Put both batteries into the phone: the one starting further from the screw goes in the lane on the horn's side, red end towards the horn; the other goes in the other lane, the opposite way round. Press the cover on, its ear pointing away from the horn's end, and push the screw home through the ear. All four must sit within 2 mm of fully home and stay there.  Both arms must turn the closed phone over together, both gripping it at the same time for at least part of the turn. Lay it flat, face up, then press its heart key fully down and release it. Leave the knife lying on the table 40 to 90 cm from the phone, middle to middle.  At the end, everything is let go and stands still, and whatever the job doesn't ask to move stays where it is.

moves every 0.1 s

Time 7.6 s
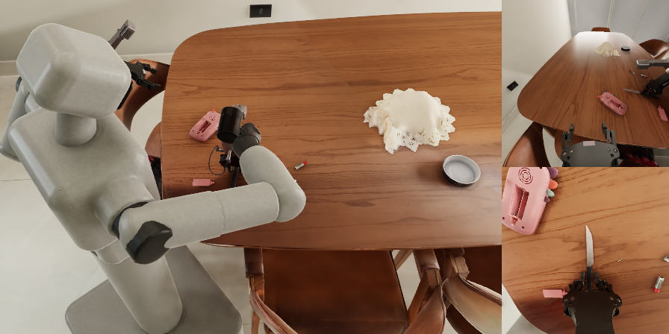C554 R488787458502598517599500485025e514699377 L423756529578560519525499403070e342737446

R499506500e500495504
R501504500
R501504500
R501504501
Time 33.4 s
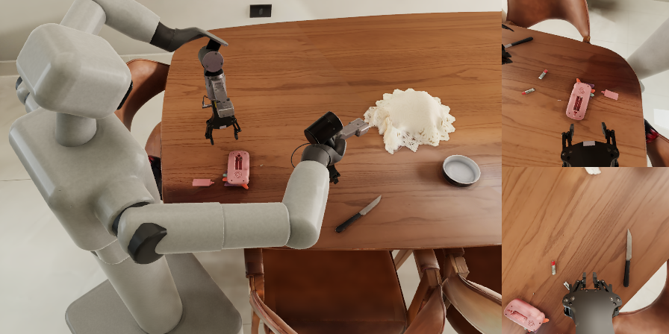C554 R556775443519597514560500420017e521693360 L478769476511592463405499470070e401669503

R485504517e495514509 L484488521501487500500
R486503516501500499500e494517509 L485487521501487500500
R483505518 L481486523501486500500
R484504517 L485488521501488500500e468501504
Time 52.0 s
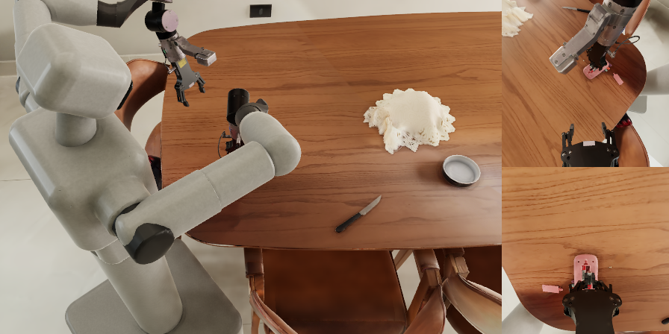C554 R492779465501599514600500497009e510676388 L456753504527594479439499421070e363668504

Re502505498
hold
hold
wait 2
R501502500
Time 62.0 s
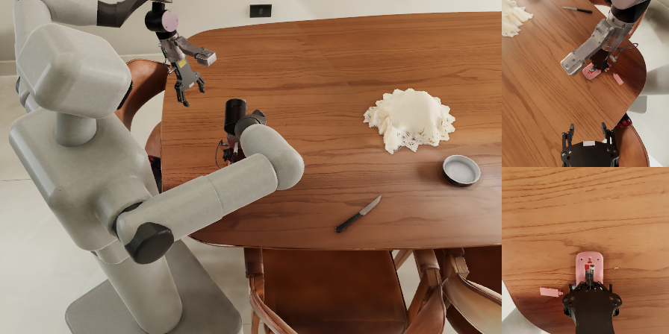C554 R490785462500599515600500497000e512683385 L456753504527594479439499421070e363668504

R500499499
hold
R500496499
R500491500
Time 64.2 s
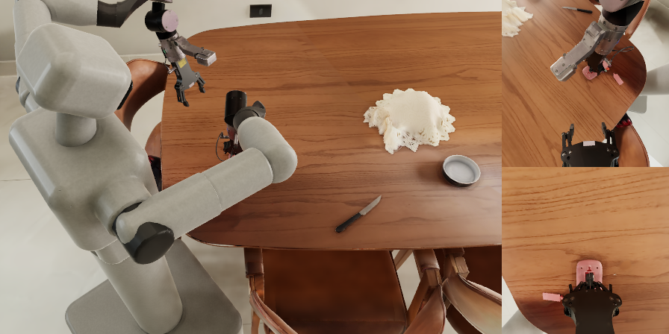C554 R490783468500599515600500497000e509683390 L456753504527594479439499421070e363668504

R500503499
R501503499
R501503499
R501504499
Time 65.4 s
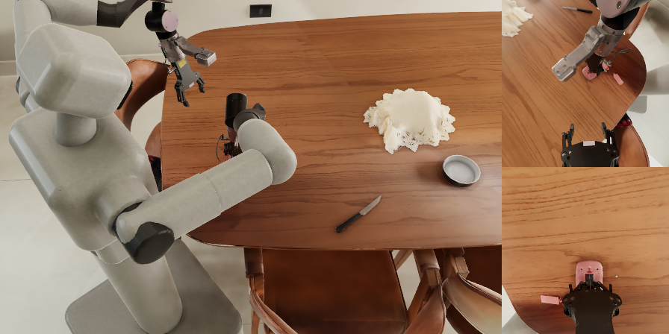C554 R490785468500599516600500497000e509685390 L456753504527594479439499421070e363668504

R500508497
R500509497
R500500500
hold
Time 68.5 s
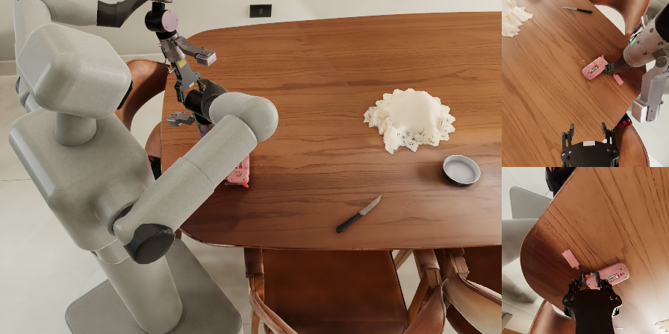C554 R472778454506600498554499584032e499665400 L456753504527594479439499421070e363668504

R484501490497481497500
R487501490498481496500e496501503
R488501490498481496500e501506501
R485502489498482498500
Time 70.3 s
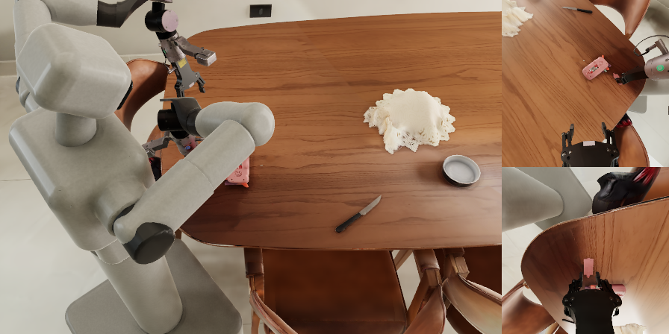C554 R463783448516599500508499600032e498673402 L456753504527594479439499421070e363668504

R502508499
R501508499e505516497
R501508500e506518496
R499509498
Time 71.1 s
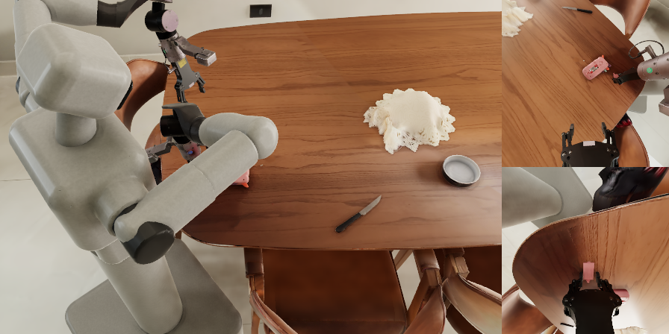C554 R464788448517599500507499600032e500680400 L456753504527594479439499421070e363668504

R497506498
R499504499
R500503500
R501503501
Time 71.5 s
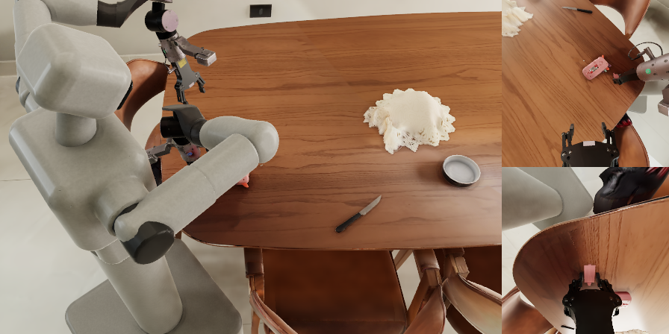C554 R463789447516599500508499600032e500683400 L456753504527594479439499421070e363668504

R500500500
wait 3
R500500500
R500499500
hold
Re502504498
Re502504498
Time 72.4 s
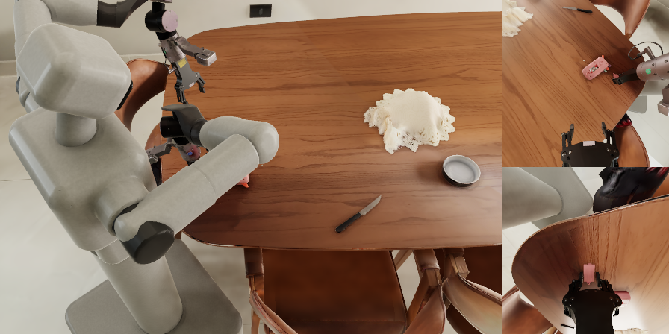C554 R463789448517599500508499600032e500683399 L456753504527594479439499421070e363668504

hold
hold
hold
hold
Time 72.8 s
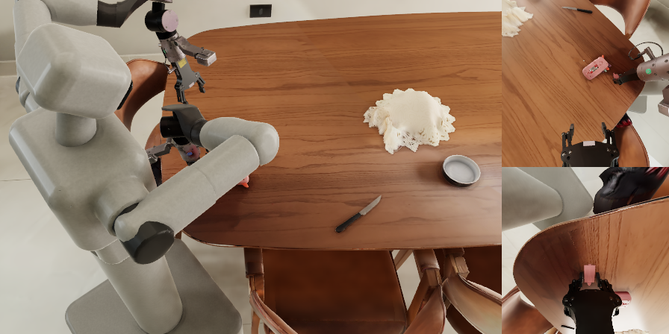C554 R463789447516599500508499600032e500683399 L456753504527594479439499421070e363668504

hold
hold
hold
R500500500500500500481
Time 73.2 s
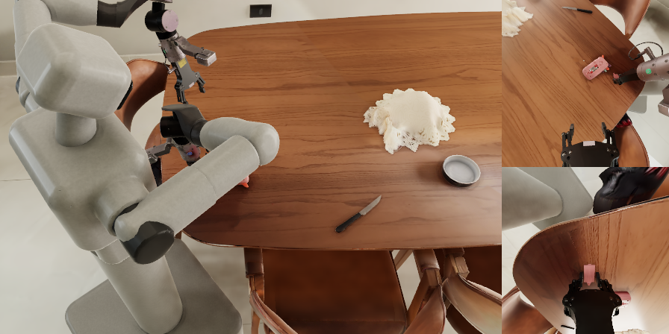C554 R463789447516599500508499600029e500683399 L456753504527594479439499421070e363668504

R500500500500500500481
R500500500500500500487
R500500500500500500490
R500500500500500500490
R500500500500500500490
R501485500
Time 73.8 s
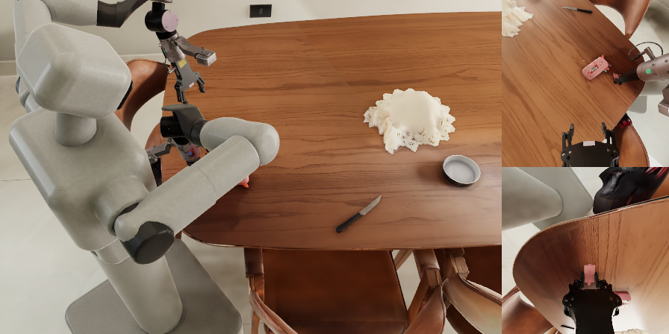C554 R463788447516599499508499600023e501682399 L456753504527594479439499421070e363668504

R501471500
R506469506501492501490
R510475508501484501490
R514487509501482500490e508488492
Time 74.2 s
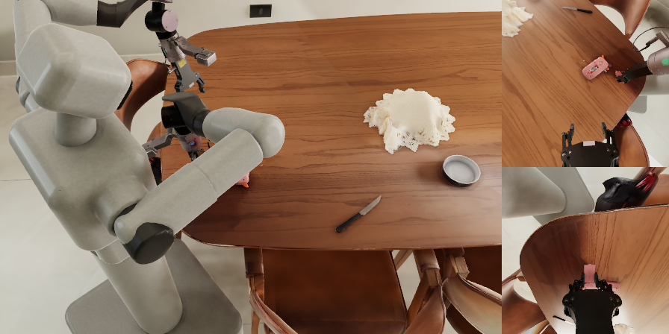C554 R465778449515599502493499600023e503675397 L456753504527594479439499421070e363668504

R514496508500482500490e508497492
R512501506499483502490
R513501507499482502490
R515501508500482501490
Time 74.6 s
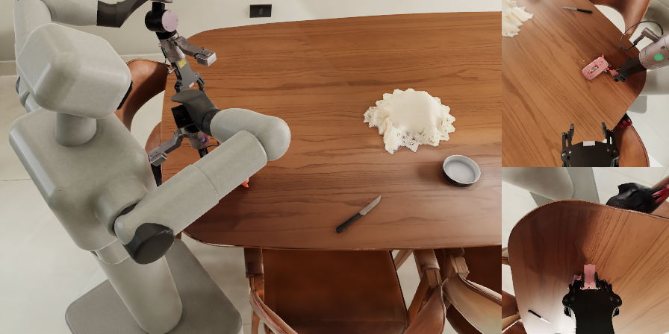C554 R469778452511599505466499594023e505673394 L456753504527594479439499421070e363668504

R515500509500482501490
R514500508500482501490
R515500509500483500490e505503495
R514501508499483500490e505506495
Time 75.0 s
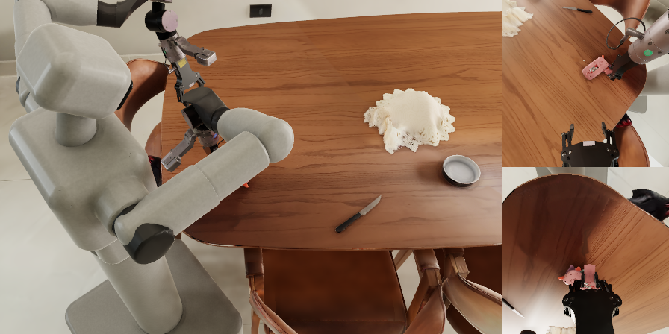C554 R475778455509599507442499581023e507672393 L456753504527594479439499421070e363668504

R512502508499482502490
R512501508499482502490
R514501507499483501490
R513501508499482500490
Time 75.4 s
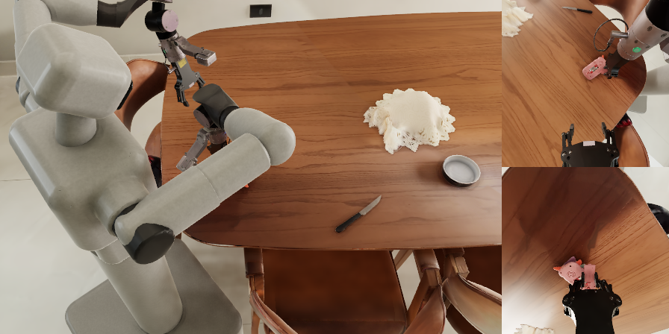C554 R479779458504600507422499563023e508673392 L456753504527594479439499421070e363668504

R513501508499482500490e502510498
R513500509499482501490e503513497
R511502508499483502490
R511501508499483501490
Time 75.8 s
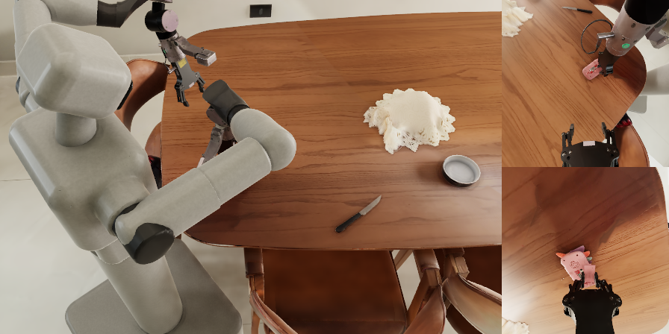C554 R484779461502600506408499539023e508676392 L456753504527594479439499421070e363668504

R510501507498483500490
R507501504499490500490e500511500
R505501504499491501490e501513499
R504502504499490502490
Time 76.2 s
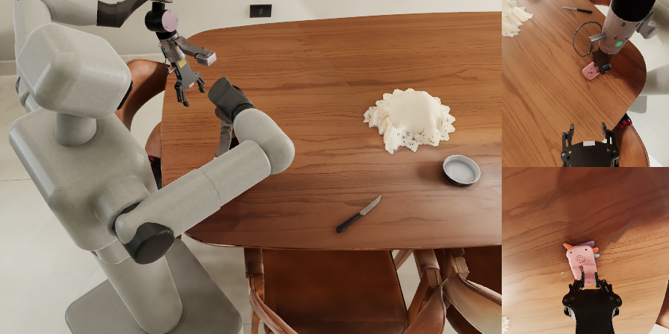C554 R487779463501600505402500522023e508679392 L456753504527594479439499421070e363668504

R506501505499490501490
R503500503499493500490
R503500503499493500490
R504500504499491501490
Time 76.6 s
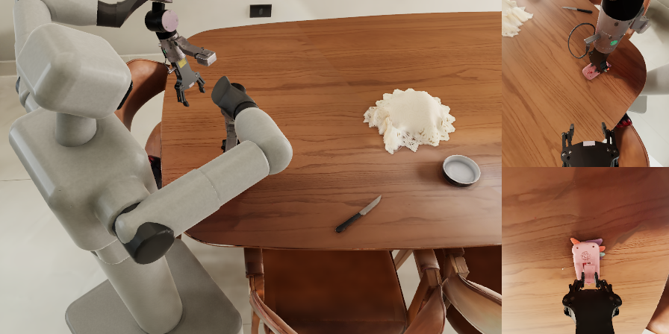C554 R490779464500600504400500509023e507681393 L456753504527594479439499421070e363668504

R505501504499491501490
R502501502500495500490
hold
R498500500
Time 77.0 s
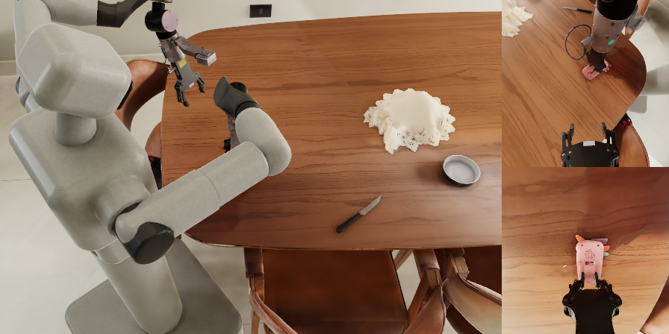C554 R491780465500600504400500503023e506682393 L456753504527594479439499421070e363668504

hold
hold
R499502501
R499505501499500501490
R498505501
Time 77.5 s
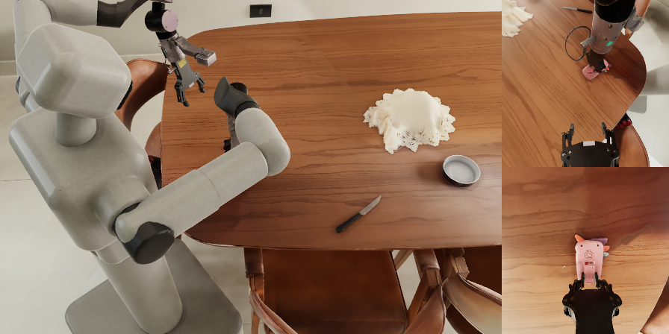C554 R490781465499600503400499503023e506683394 L456753504527594479439499421070e363668504

R499505500
R499506500e497495504
R500507500e496494505
R502505500
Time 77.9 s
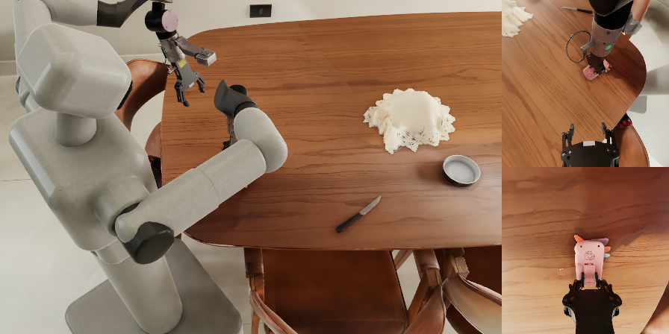C554 R490783465498600503400498503023e505682395 L456753504527594479439499421070e363668504

R502504500
R502504500
R501505499
R501504499
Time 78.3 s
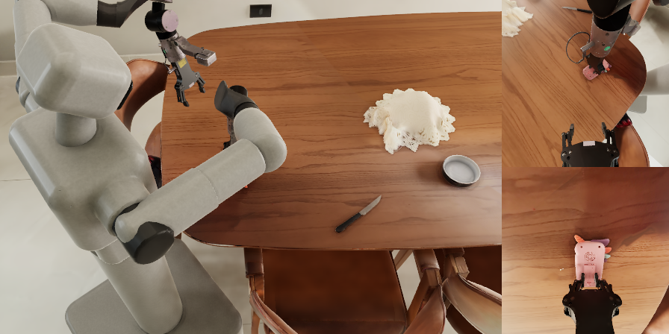C554 R490783466499600503400498503023e504682395 L456753504527594479439499421070e363668504

R500500500
hold
hold
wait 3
R500500499
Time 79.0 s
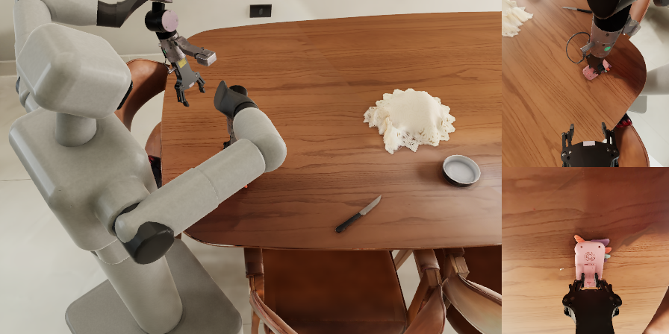C554 R490783466499600503400499503023e504682396 L456753504527594479439499421070e363668504

hold
R499501498
R500501498
R500500498
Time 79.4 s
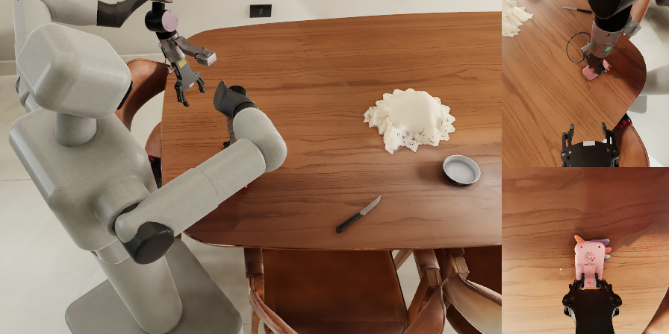C554 R490783466499600503400499503023e504682395 L456753504527594479439499421070e363668504

hold
hold
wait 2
R500500499500500501514
R500500499500500501507
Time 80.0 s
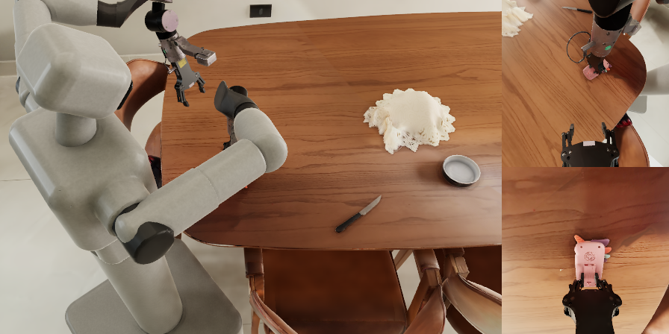C554 R490783465498600503400498503028e505682395 L456753504527594479439499421070e363668504

R500493500
R500485500
R501487502
R501493504e499492502
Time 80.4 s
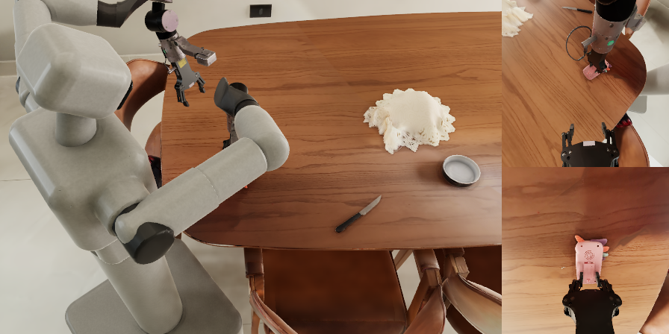C554 R490780464498600502400498503031e505680395 L456753504527594479439499421070e363668504

R500498502e498495502
R500498503
R500498503
R499498503
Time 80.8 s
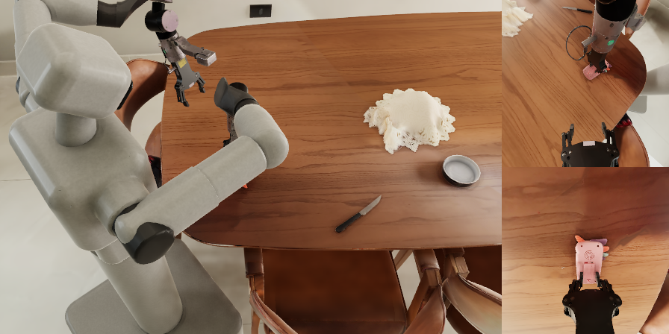C554 R490780465498600502400498503031e505679395 L456753504527594479439499421070e363668504

R500499502
hold
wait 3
R500500502500500500469
R500500504500500500469
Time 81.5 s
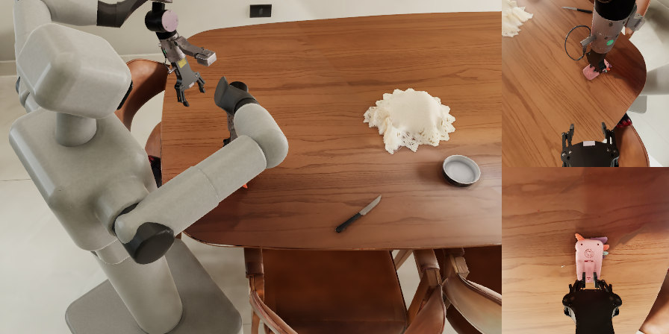C554 R490780466498600503400498503009e505679395 L456753504527594479439499421070e363668504

R500503503500500500481
R499506501
R499508500
R499509501
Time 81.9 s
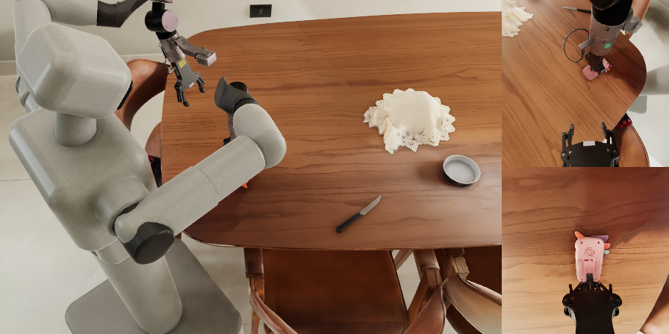C554 R490781467498600503400498503000e504680396 L456753504527594479439499421070e363668504

R499508500e496500504
R499508499e496499504
R501507498
R502506499
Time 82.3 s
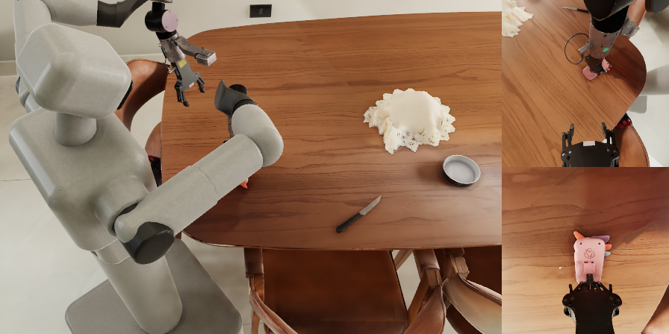C554 R490784467498600503400498503000e503680397 L456753504527594479439499421070e363668504

R500506498
R500506498
R500506498
R500506498
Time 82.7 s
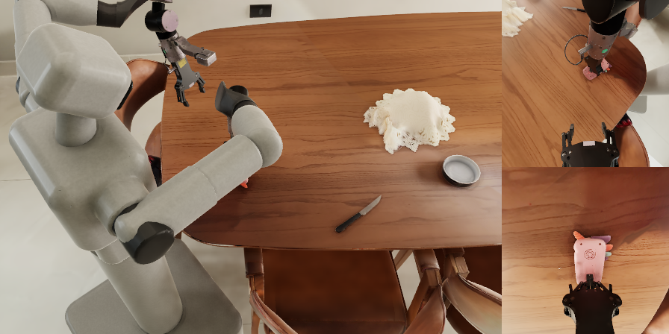C554 R490785467498600504400498503000e502681398 L456753504527594479439499421070e363668504

R500507497
R500507497
R500500500
hold
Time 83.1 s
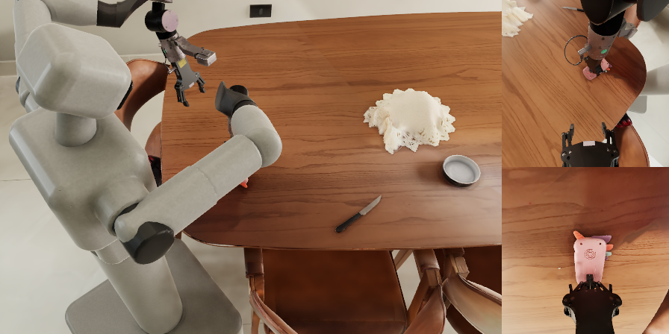C554 R490785468498600503400498503000e502681398 L456753504527594479439499421070e363668504

R500500499
hold
R500491499
R500481499
R501485499
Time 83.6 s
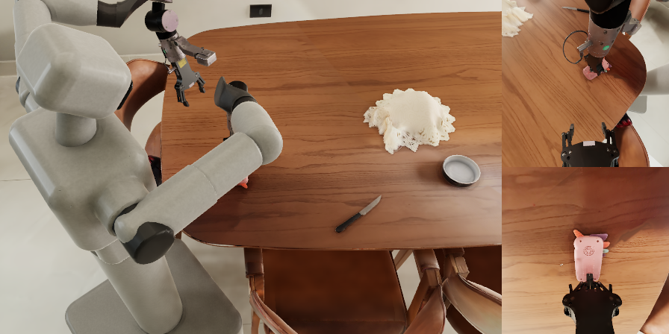C554 R489780468498600503400498503000e502679398 L456753504527594479439499421070e363668504

R502494499
R500500498
hold
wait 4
R507494491501506500540 L500500500501499500460
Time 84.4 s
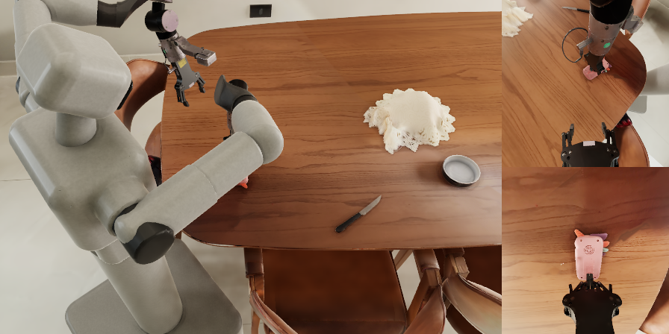C554 R490779467498600503400498505004e504677396 L456753504527594479440500420065e363668504

R513487482501511500540 L500500500501499500460
R520481476500514500540 L500499500500500500471
R520480475499516500540 L500499501500500500490
R515486484500511499530
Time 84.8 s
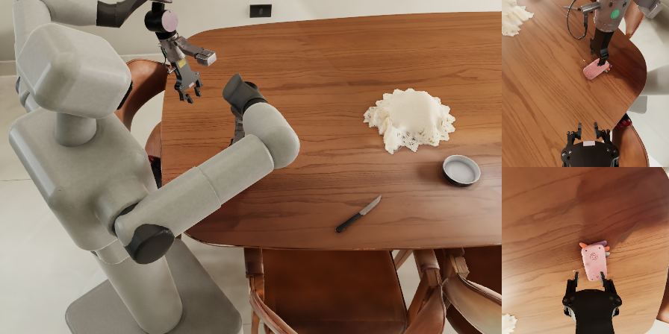C554 R496773458498600503403497525059e510670389 L456753504527594479440500420031e363668504

R512490486499512499517
R511492484497517501500
R515493484497519500500 L508504495501496500500
R513495486497519500500 L516507490501493501500
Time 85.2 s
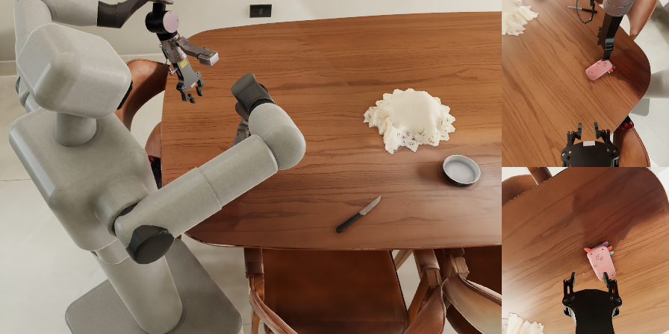C554 R500770452497600500412497547069e512666384 L458754504528594482444501417031e365668504

R510496486496519501500e507500489 L517510484500493502500
R511496487496519502500e507502488 L518510485500492502500
R508497488497519503500 L517511485500492502500
R510497488498519502500 L517511485501493502500
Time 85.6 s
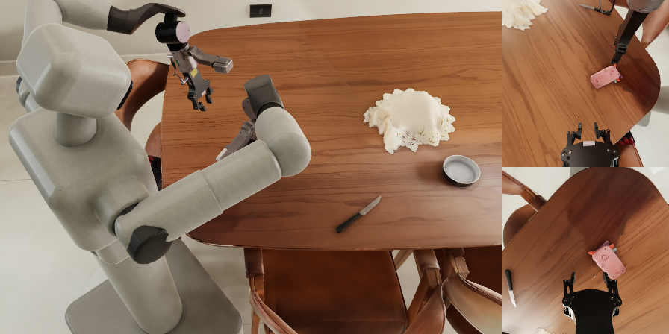C554 R503768447493600496428498570069e514665380 L466757499529595486454501411031e372669505

R511497486498518502500 L517511485500493502500
R511497486497518502500 L518510484500492502500
R511497486497519503500 L518510486500492502500
R510496487498519503500 L518511485500492502500
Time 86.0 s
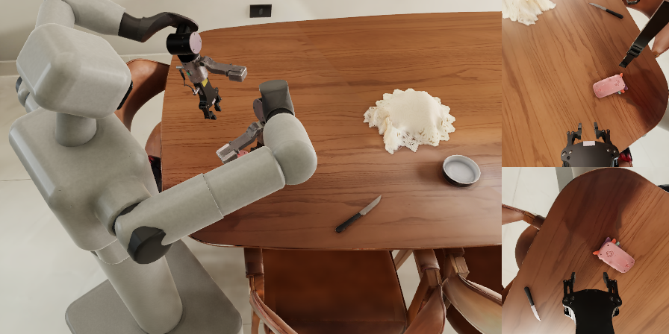C554 R507767441488599495450498586069e517664375 L473761493528595490465500406031e381672506

R511496486498519503500 L518511486500492502500
R510496487497519504500 L518511486500492502500e527502499
R510496487497519505500 L518510486500492502500e528499498
R510496487498519506500 L518510488501493502500
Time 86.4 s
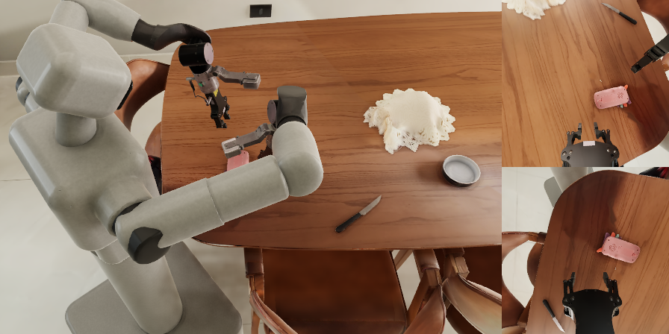C554 R510765436479598496475499597069e519664368 L481764488527596494477500403031e391673506

R510496487499518507500 L518510488501492502500
R510496487499517508500e504498483 L517511487500492503500
R509495487499517509500e504499483 L518510486500492502500e530498493
R511494488499517509500 L519510486500492502500e530495492
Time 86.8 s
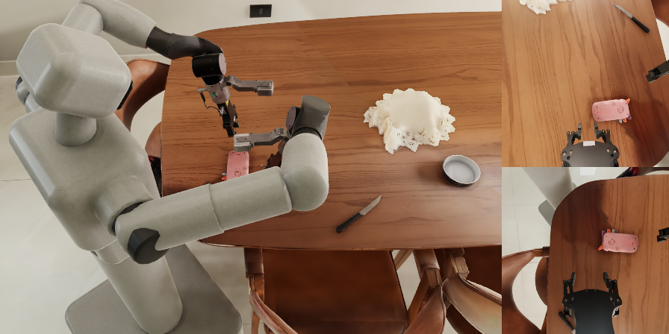C554 R513763431466594501499499600069e521664361 L489768482525597497490499401031e401675504

R510494488500517510500 L518509489501493502500
R508495488501517511500 L519509489501492502500
R508495488502516511500 L518511487500492502500
R508495489502516511500 L519511486500492502500
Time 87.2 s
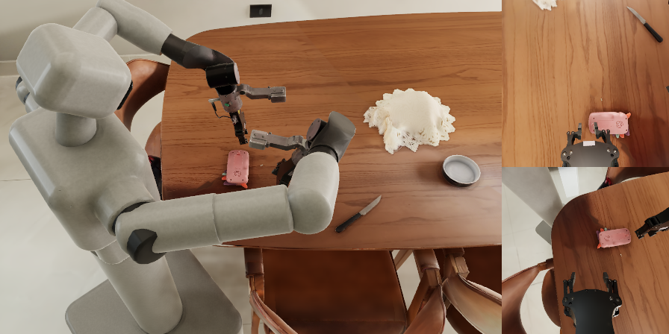C554 R515760426453587512523499597069e523667351 L496771478522598501502500400031e412676500

R508495489503516512500 L518512486499492503500e529504485
R508495489504516512500 L519512485499493504500e529506484
R508495488504516511500 L518512488500493505500
R507494488504515510500 L517512486500493505500
